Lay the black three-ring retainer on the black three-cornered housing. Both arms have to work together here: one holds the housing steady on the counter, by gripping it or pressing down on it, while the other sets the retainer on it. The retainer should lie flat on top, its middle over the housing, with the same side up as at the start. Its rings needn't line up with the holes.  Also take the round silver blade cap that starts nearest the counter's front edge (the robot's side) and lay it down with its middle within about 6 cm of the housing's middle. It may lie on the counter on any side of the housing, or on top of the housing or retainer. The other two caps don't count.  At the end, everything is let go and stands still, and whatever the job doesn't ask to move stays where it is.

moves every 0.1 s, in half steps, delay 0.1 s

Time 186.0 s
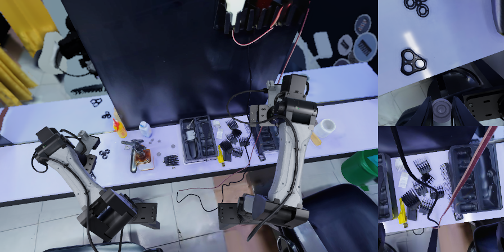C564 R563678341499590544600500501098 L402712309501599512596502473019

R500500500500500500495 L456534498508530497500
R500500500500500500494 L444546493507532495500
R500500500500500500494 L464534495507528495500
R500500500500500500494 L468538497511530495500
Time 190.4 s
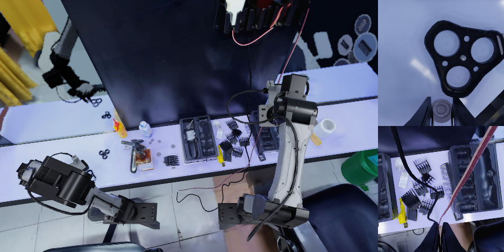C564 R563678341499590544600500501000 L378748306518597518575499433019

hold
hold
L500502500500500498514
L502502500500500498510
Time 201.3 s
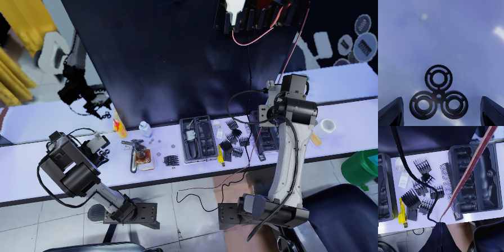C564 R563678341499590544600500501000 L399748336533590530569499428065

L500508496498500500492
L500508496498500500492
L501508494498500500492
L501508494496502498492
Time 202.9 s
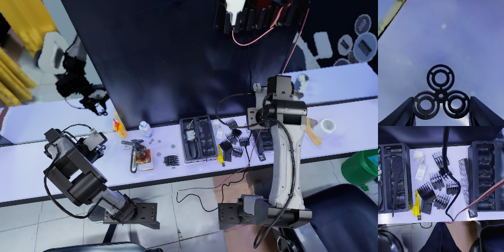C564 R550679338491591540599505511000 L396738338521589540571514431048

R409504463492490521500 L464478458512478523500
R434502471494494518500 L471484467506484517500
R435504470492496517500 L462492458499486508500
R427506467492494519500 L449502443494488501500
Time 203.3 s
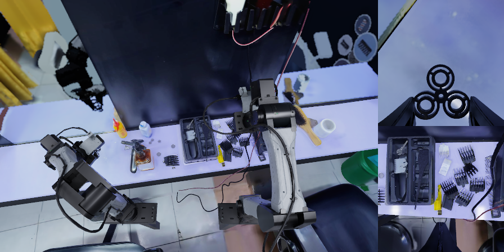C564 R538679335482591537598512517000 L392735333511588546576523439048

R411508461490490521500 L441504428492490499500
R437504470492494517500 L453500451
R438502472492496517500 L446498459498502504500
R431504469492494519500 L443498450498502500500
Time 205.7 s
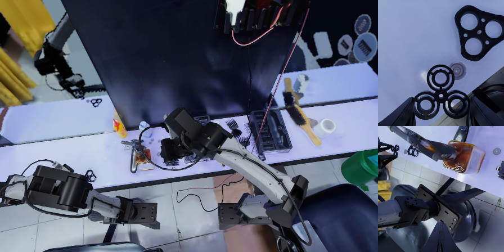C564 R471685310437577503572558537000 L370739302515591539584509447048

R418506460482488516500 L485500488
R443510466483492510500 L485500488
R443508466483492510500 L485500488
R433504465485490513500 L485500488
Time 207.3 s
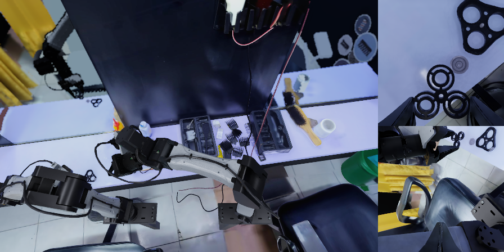C564 R427691297419555479545581538000 L369740301515591538584509446048

R416510480496494516500
R439514482495496508500
R445524491497500506500
R440522498501504508500
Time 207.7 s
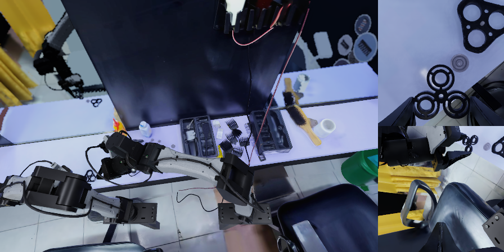C564 R417695295417550477540583538000 L369740301514591538584509446048

R436528500501504506500
R441548508504510500500
R444554519506516501500
R448548521508518501500
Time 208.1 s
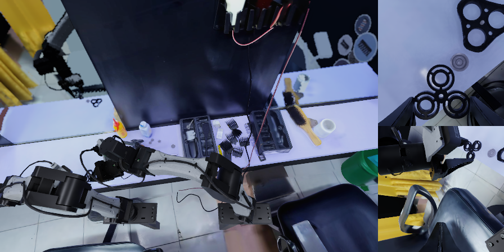C564 R408704296415549480539583539000 L369740301514591538584509446048

R457554528506522497500
R462558535505526494500
R464560539505528494500
R471542529504524496500
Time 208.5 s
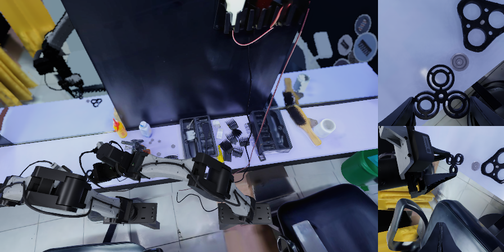C564 R403715301416553490546581536000 L369740301514591538584509446048

R477534528500524496500
R481524526498522496500
R481524526496522498500
R484524525496522498500
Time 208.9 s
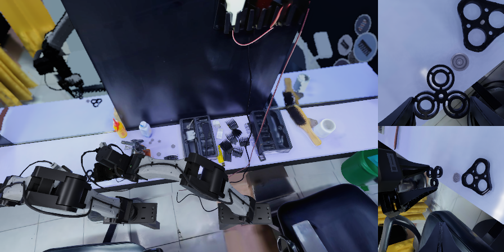C564 R402722305418557498553579531000 L368740301514591538584509446048

R486520521496520498500
R486510517498516500500
R485504515498514502500
R485504515498512502500
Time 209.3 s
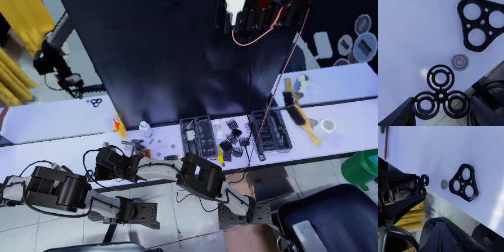C564 R402726307419559502557578526000 L368740301514591538584509446048

R487506515496512502500
R487508515496512502500
R488508517496514500500
R488504515498512502500
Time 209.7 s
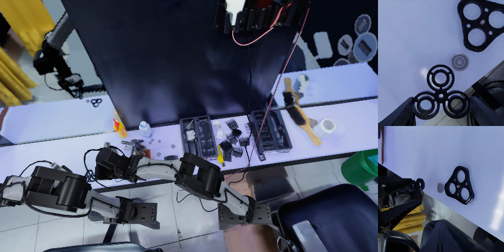C564 R402728308420560504559578521000 L368740301514591538584509446048

R489498513500510502500
R489496511502506502500
R489496509502506502500
R489496509
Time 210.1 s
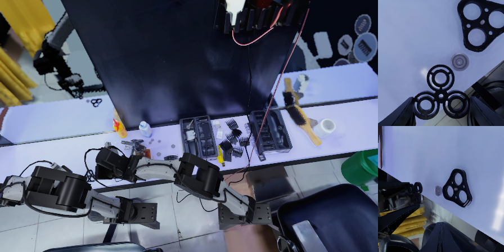C564 R402729309420560505560578520000 L368740301514591538584509446048

R489496507
R489496507
R489496507
R489496507
R489496507
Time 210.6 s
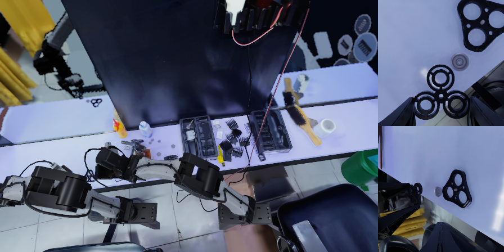C564 R401728309420560506560578520000 L368740301514591538584509446048

R491496505
R494498503
R496498500
hold
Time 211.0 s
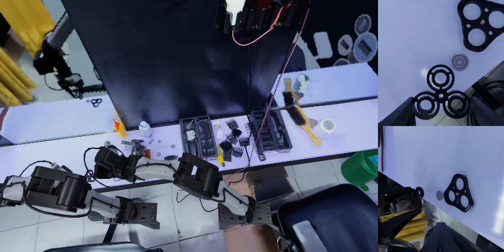C564 R401728310420560508560578519000 L368740301514591538584509446048

hold
R496498498
R496498498
R496498498
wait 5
R490514499
R482530500500502502500
R476548500498504502500
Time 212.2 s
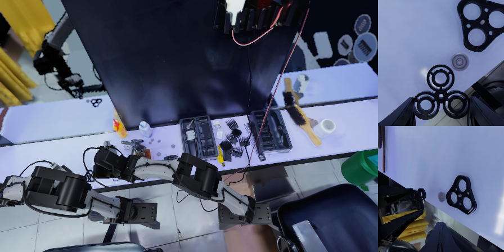C564 R398729310419558508558579519000 L368740301514591538584509446048

R478556500496506498500
R482550500496506498500
R484536502498506500500
R488518503
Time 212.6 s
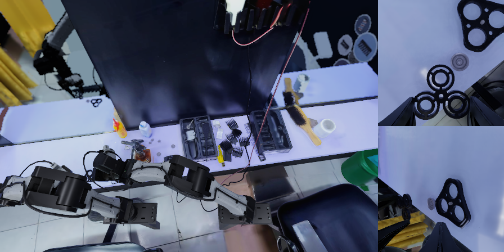C564 R395738310420559509559579517000 L368740301514591538584509446048

R492514503
R492514501500504502500
R492516501
R494520499
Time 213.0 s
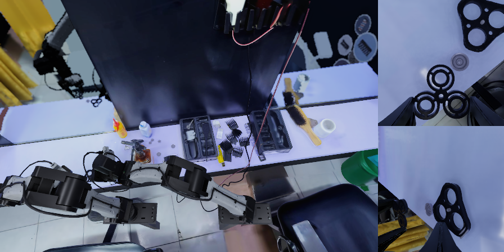C564 R393740310419558511559580516000 L368740301514591538584509446048

R496520500
R494518501498502500500
R496512502
R498508500
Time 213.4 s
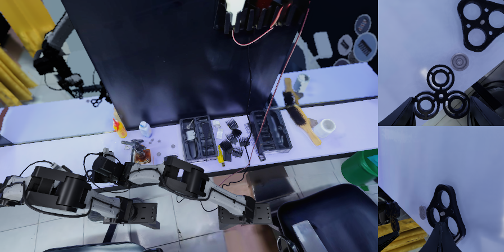C564 R392743310419558511559579515000 L368740301514591538584509446048

hold
hold
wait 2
R502510500
R504520500498500496500
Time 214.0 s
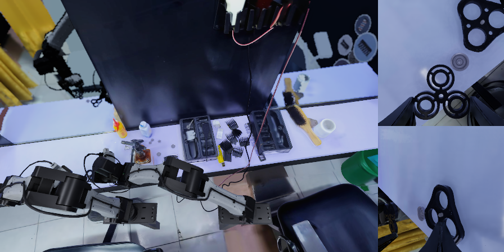C564 R392743310419557511558580514000 L368740301514591538584509446048

R506528499499500494500
R508532499499500494500
R508526499499500494500
R508522499499500494500
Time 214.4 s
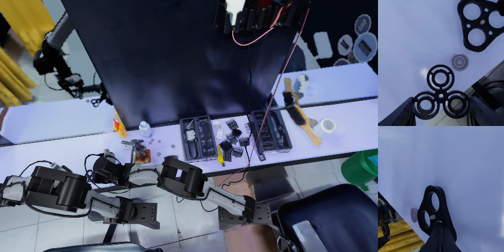C564 R392747310420559511560579514000 L368740301514591538584509446048

R508524499499500494500
R510530497499500492500
R512532497499500492500
R512532497499500492500
R512532497499500492500
R512532497499500492500
R512532497497500492500
R512532497497500492500
R512530497499500492500
R512532497499500492500
R512532497499500492500
R512530497499500492500
R512530497499500492500
R512530497499500492500
R512530497497500492500
R512530497499500492500
R510530497499500492500
R510530497499500492500
R510530497499500494500
R512530497497500494500
R512530497497500492500
R512530497497500492500
R512530497499500492500
R512530497499500492500
R512530497499500492500
R512530497497500492500
R512530497497500492500
R512530497497500492500
R508524499499500494500 L513506509504502496500
R504518498498500496500 L528510519507504493500
R506518499 L553520531510508485500
R506518499 L571528539512510479500
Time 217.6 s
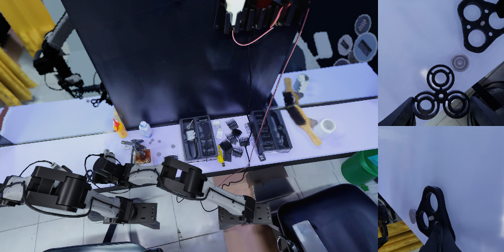C564 R392747310420559511560579514000 L370740301516591539584508446048

R506518499 L569526539512510481500
R506518499 L561524534512510485500
R506518499 L556522528511508487500
R506518499 L552522525509508487500
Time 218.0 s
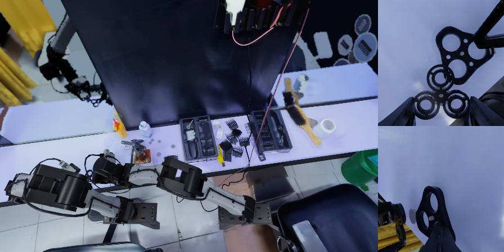C564 R392747310420559511560579514000 L379743306525587542582504443048

R506518499 L546518523509506489500
R506518499 L540516520509506491500
R506518499 L535516515507506493500
R506516499 L533516515505506494500
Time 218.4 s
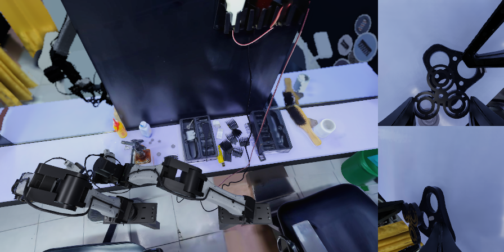C564 R392747310420559511560579514000 L383745307529585544581502442048

R506516499 L533518513505506494500
R506516499 L535518513505506494500
R506516499 L533518511505504494500
R506516499 L529514511505504494500
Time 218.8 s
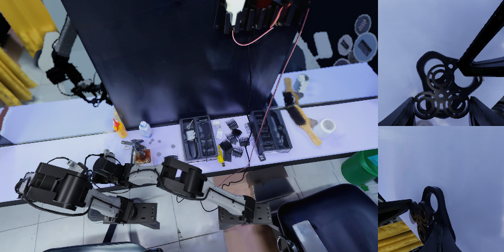C564 R392747310420559511560579514000 L384746308530585544580503441048

R506516499 L527512509503504494500
R506516499 L527512507503504494500
R506516499 L525512507501504494500
R506516499 L526514505501504494500
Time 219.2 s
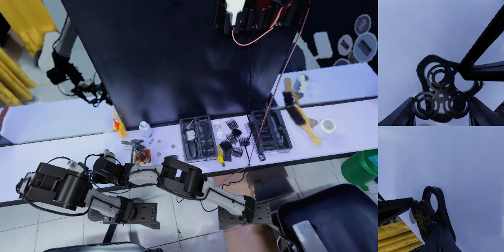C564 R392747310420559511560579514000 L385746309530584545581503441048

R506516499 L526512505500504496500
R506516499 L526512505500504496500
R506516499 L526512505500504496500
R506516499 L526512505500504496500
R506516499 L526512505500504496514
R506516499 L526512505500504496514
R506516499 L524510504500504496508
R506516499 L514506503
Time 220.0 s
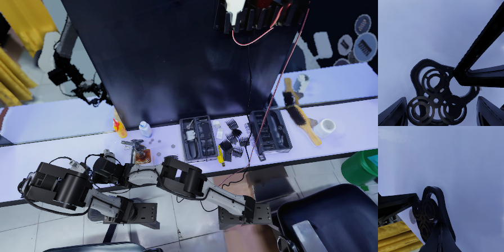C564 R392747310420559511560579514000 L387748309532584545580502440061

R506516499 L506502503
R506516499 L504500502
R506516499 L497490494500498498500
R506516499 L490480483498494496500
R498486500502500502500 L482474478498492496500
R492456501503500508500 L470472479500490500500
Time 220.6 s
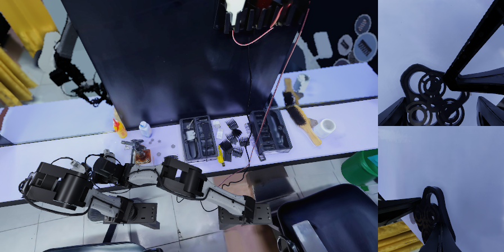C564 R392747310420559511560579514000 L388746308534583544581498441061

R485428505503500514500 L468474479500490502500
R483424504505500515500 L472478483500492504500
R483406504504500517500 L454474481501488506500
R482390504506500521500 L439470482501484508500
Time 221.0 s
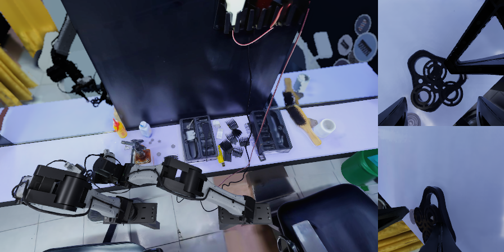C564 R392747310420559511560579514000 L385743305533582546584497445061

R482382504506500523500 L435472482503484508500
R477370506508500525500 L447480485501486506500
R473358507509500527500 L459486488502488502500
R473358507509500527500 L471488493502490502500
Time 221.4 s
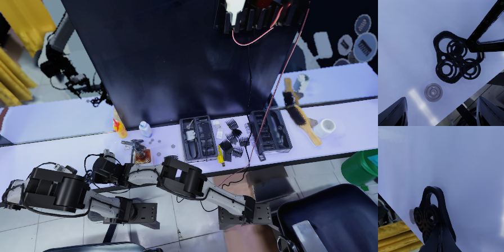C564 R392746310420559511560579514000 L377740303526584548587502450061

R471352507511498531500 L473488493502490500500
R475356506509498529500 L478490496502492500500
R475360506509498529500 L480490498502492500500
R475358506509498529500 L486492499502494500500
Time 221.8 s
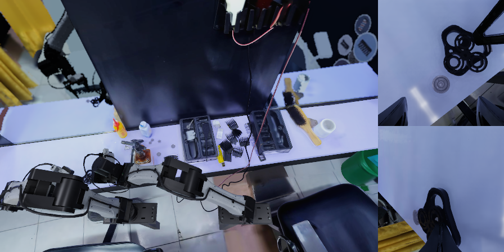C564 R391746310420559511560579514000 L375740302525584549588502452061

R475360506509498529500 L486492499502494500500
R475360506509498529500 L486492499
R475360506509498529500 L486492499
R475360506509498529500 L486492499
R475360506509498529500 L490494499
R477360506509498527500 L488496497
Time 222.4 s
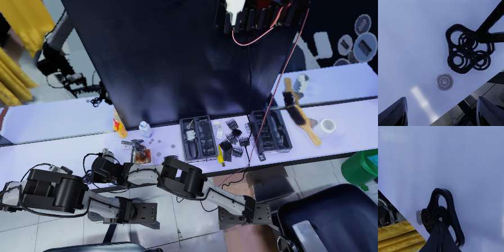C564 R390742311418556512557581515000 L374739302523583550588503453061

R482378504508498523500 L488496497500496498500
R488418501506498517500 L486496497
R496452500505498509500 L492496499
R498468498503498506500 L496498500
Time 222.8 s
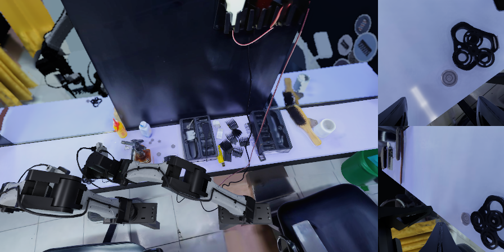C564 R387728312413547513549585517000 L372738302523583550589503454061

R498464498503498506500
R498460498503498506500
R498460498503498506500
R498460498503498506500
R498462498503498506500
R498462498503498506500
R498466498503500506500
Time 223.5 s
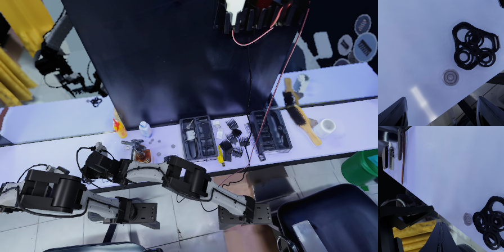C564 R387727312412546513548586518000 L372738302523583550589502455061

R500472498
R500476498
R500478500
R500478500
R500478500
R500478500
R500478500
R500478500
R500478500
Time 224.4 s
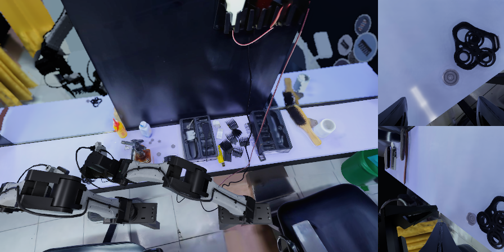C564 R386726312412546513548586518000 L372738302523583550589502455061

R500480500
R502488500
hold
R502506500
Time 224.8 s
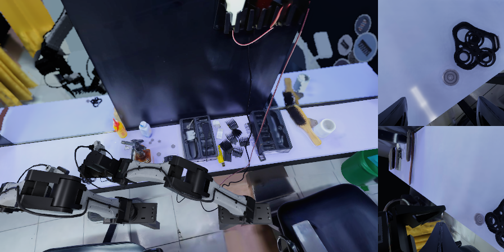C564 R386722312411543514545587519000 L372738302523583550589502455061

R502510500
R502510500
R502510500
R502510500
